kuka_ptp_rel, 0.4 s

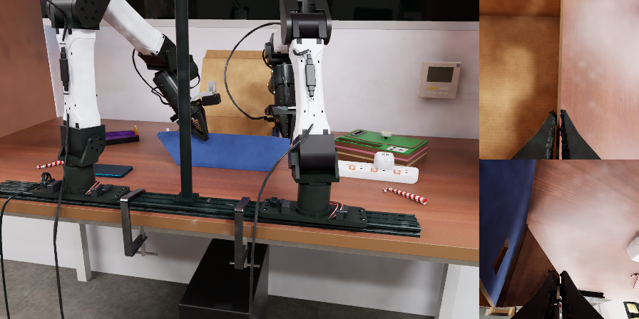R joints 17 119 93 -87 2 -4, 292 -169 85, -36 -14 -92, 35 -94 1, 2. L joints -22 93 57 -40 32 64, 269 49 90, 1 -57 -82, -100 -1 0, 3. Camera -749 -257 367, 93 19 -31, 20 -98 1

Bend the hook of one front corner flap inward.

R: PTP_REL {A1 -0.08, A2 0.00, A3 0.01, A4 0.03, A5 -0.51, A6 0.57}
R: GRIP(0.0)
L: GRIP(0.0)
